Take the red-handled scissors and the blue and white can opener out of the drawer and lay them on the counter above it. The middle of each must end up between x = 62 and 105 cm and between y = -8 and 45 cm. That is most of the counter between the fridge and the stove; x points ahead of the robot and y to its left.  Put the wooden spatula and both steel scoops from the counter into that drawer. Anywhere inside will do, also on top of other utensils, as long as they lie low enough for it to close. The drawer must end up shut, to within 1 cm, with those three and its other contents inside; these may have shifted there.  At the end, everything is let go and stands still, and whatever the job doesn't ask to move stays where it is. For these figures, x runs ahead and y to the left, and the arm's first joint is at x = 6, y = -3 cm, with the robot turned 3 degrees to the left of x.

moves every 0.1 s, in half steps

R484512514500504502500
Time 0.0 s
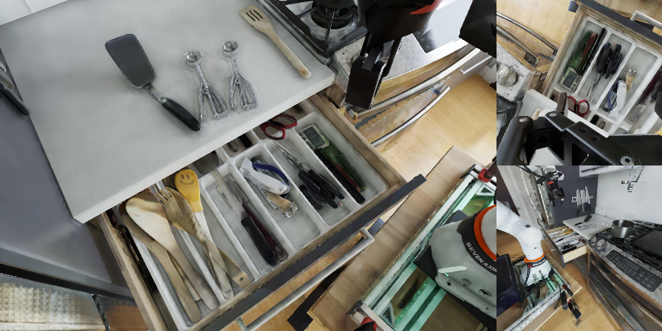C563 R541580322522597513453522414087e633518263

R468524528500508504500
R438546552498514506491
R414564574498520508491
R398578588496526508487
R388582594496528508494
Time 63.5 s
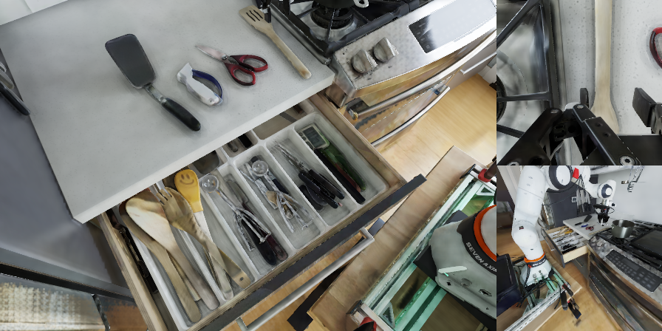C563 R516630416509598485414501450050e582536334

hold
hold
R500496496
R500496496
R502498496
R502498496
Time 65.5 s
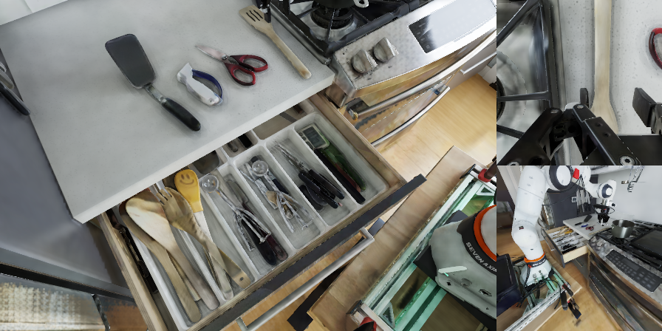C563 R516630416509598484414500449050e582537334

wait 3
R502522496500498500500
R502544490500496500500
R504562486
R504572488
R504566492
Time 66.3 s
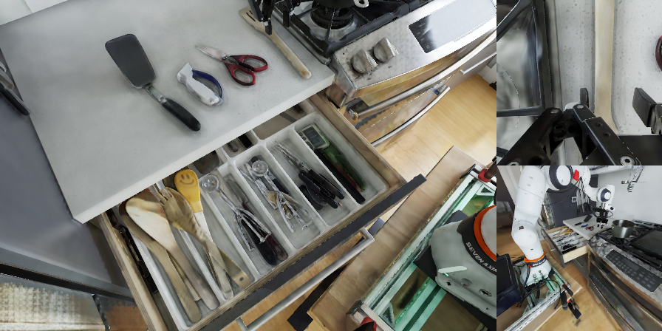C563 R517638413510598483414500449050e582537334

R504558496
R500546502
R498536506
R496530508
R496528510
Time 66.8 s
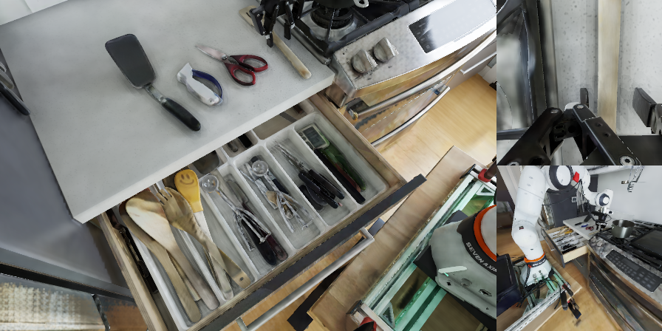C563 R518644411510598483414500448050e582537334

R494522510
R494518512
R494514514
R492512514
R492510514504498502460
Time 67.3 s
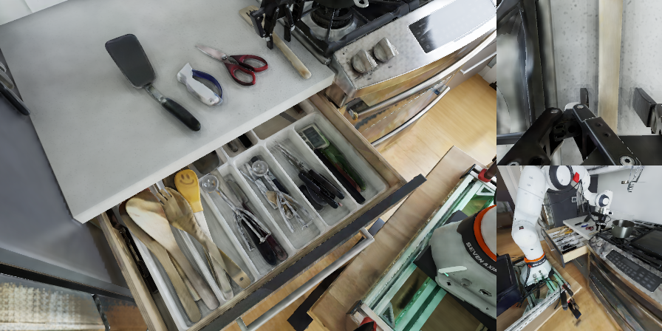C563 R518646411509598484414500448049e582537334

R494510512502498502460
R496508510502498500460
R498504508502498500461
R498504506502498500466
R500504506500498500466
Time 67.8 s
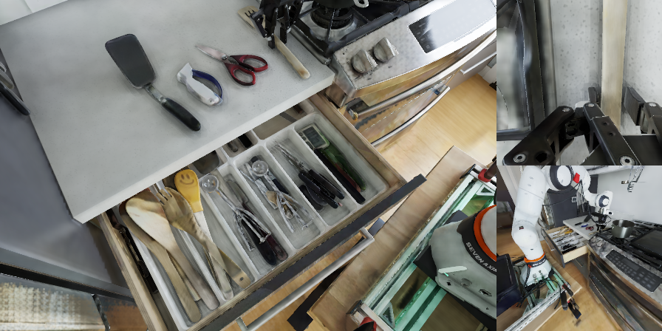C563 R517646412509598485415499448033e581537334

R500504506500500498466
R500504504
R500504504
hold
hold
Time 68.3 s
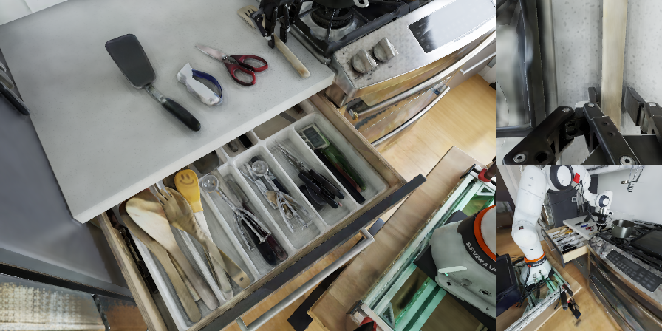C563 R517646412509599485415500447033e581537334

R500484500
R500464500
R502444498
R502424496
R504418492
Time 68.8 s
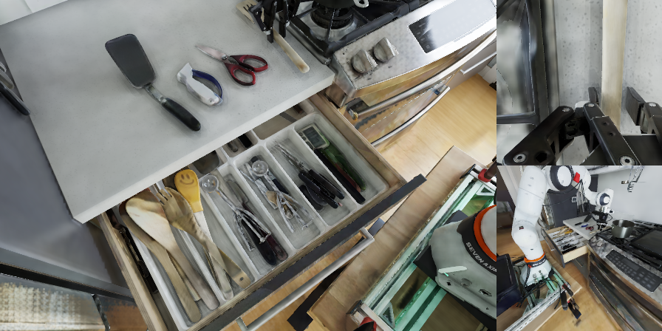C563 R516642414509599486415500447033e581537334

R506418488
R508432486
R510444484
R510460482
R510470482
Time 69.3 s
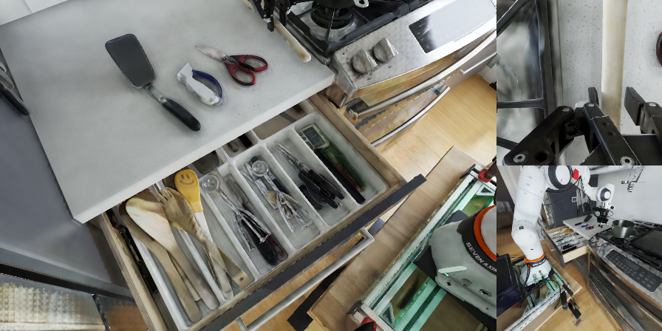C563 R516635415509599486415500447033e582536333

R510474482
R508474482
R508474484
R506476486
R504482490
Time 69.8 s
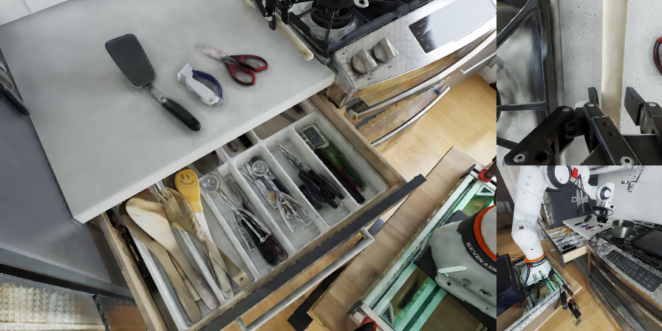C563 R517633413510598485415500447033e582535332

R502490492
R500500494
R500506496
R500508496
R500506498
R500506498
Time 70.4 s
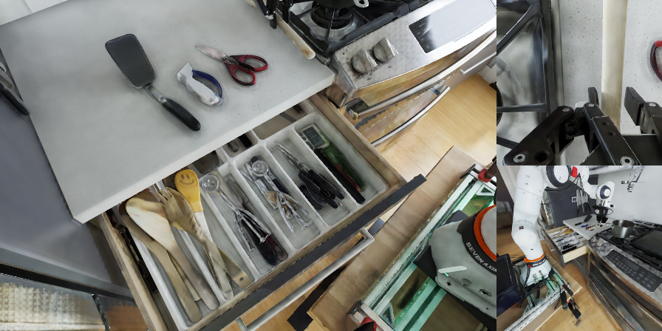C563 R518632412510598485415501447033e583534332

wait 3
R498500502
R498500504
R498500504
R498500504
hold
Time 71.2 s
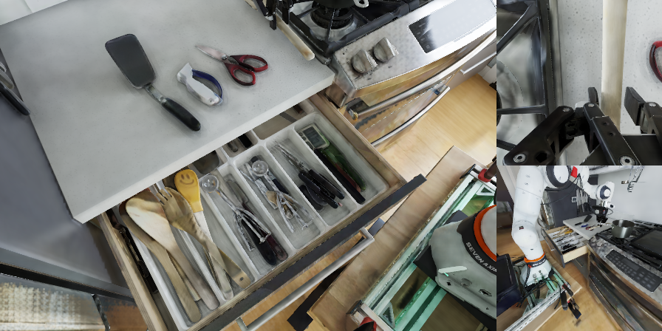C563 R517632412510598484415500448033e583534331

hold
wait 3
R492498476
R484498452500498500490
R468494410
R458488376502494500490
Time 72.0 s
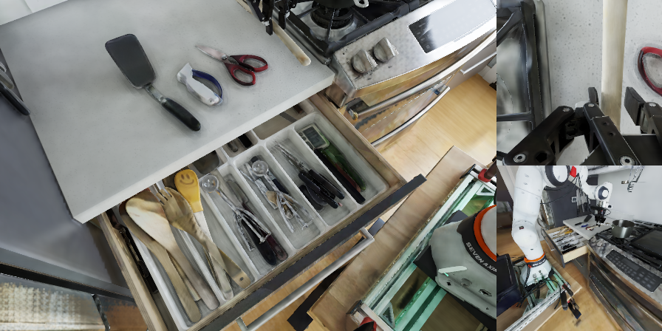C563 R514633406509598484415499447033e583532329

R458484350502494500490
R466482338502494500490
R494484336
R518486338500496498490
R552488346
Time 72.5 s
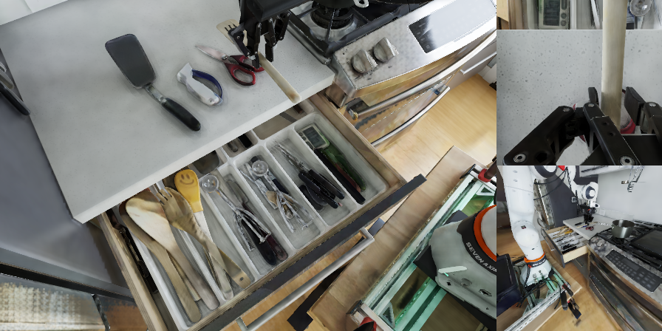C563 R507631378510598483417499445033e587524315

R574490352500498496490
R592492358500500496490
R598492360500500496490
R598492360500500498490
R596490360500500500490
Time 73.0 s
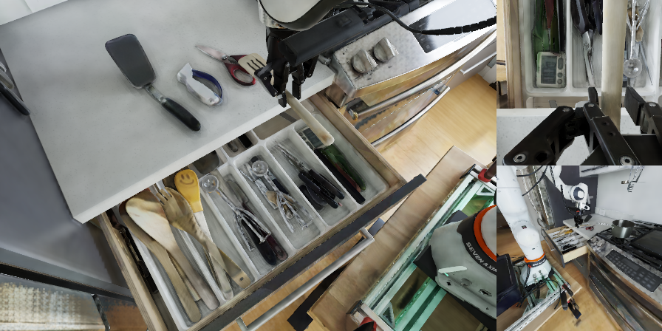C563 R522632352513597480417500445033e599515299

R594490362500500500490
R592488364
R584490376502498500490
R576492388
R558512412498498498490
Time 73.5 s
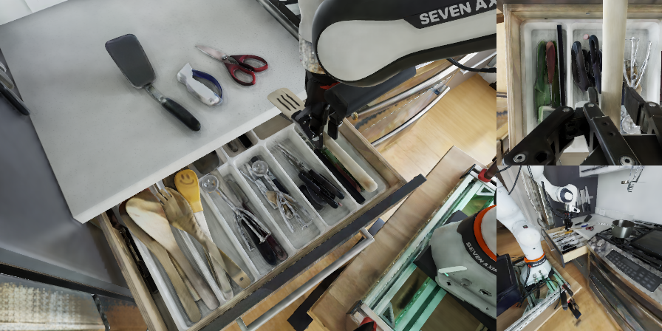C563 R538633329515596477417500445033e612513282

R544532432496498496490
R522560460490500494490
R504582480486498492490
R490594494484498490490
R480604504480496490490
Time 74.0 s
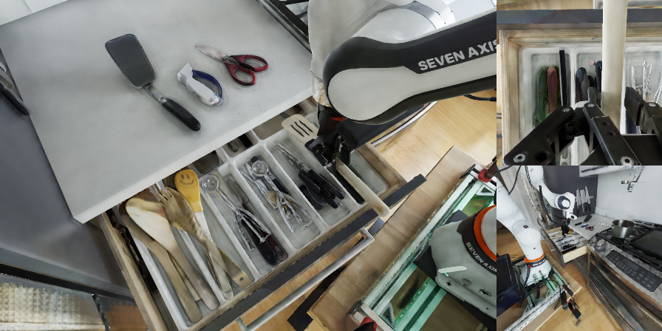C563 R544645322519594472416501446033e611513283

R466596522488496494490
R456584540494496500490
R444566558502494504490
R440554572506494506490
R440548578510492508490
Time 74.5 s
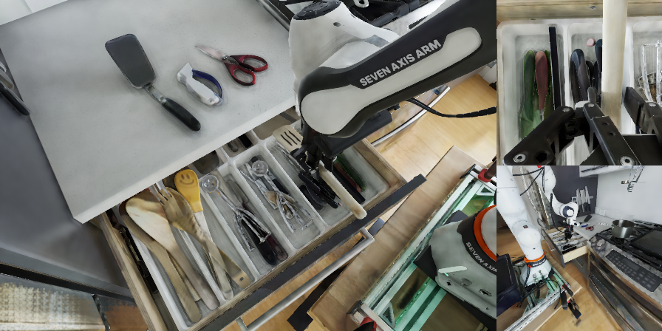C563 R539660327518594472415500447033e598515297

R440546580512494508490
R444546576512494508490
R446546572510494506490
R454542558508494504490
R460540548508496502490
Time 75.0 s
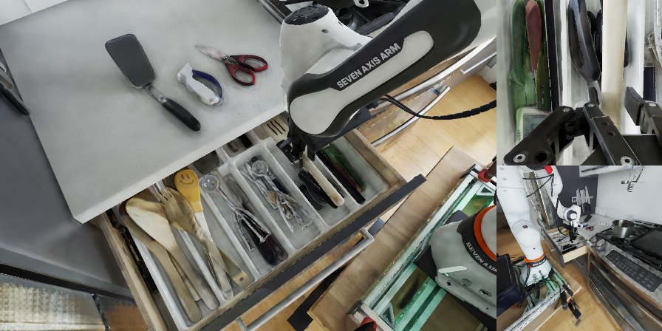C563 R532668338513597478416499446033e591518305

R468536534506496502490
R474532526504496500490
R480520520
R482512518
R484504518
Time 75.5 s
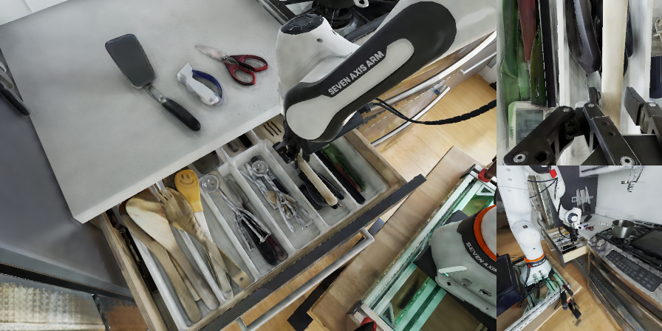C563 R531673340512597480416499446033e588521309

R484502518
R484500518
R486500518
R488502514
R492502506
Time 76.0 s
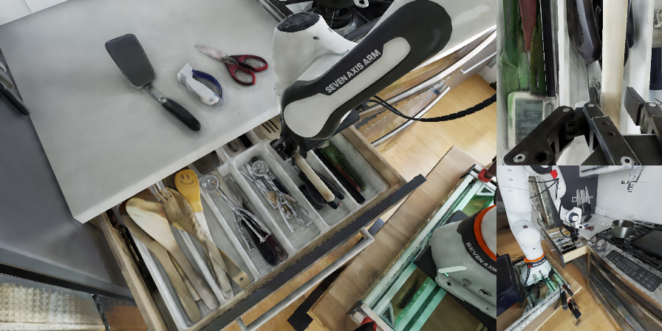C563 R529673342512598481417499445033e587521310

R496502500
hold
R502498494
R502496494
R502496496
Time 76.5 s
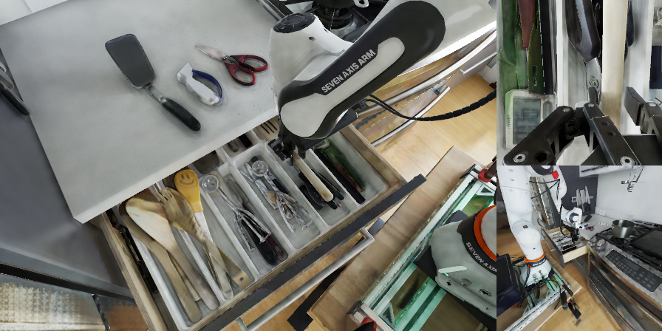C563 R528673342513597481417500444033e586522311

R502496498
R502496500
R502496500
R502496500
hold
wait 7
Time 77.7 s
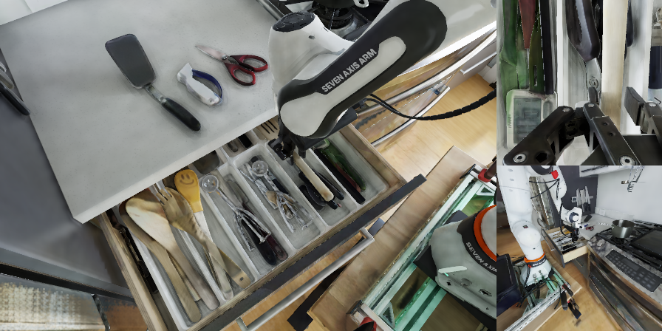C563 R528673342513597481417500444033e587521310

hold
hold
R502502498500500500514
R502502498500500500512
R502502498500500500512
R502502498500500500507
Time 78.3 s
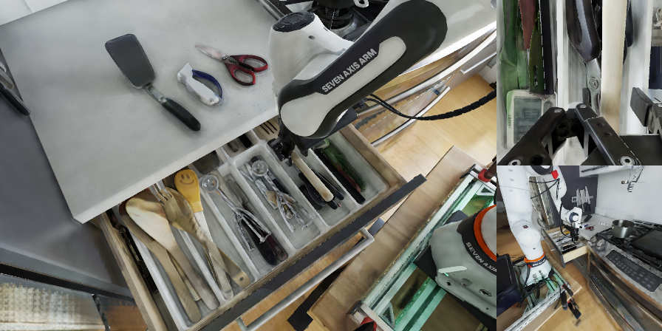C563 R529673342513597481417500444045e587521310

hold
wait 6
R496474506
R492446510
R494410496
R494382480
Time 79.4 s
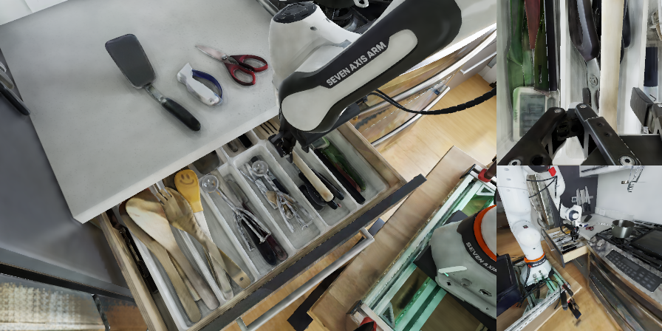C563 R529666342513597481417501444045e590519306

R496380440
R496386402500500502500
R500422364502500504490
R506454342504500504490
R512478334504502502485
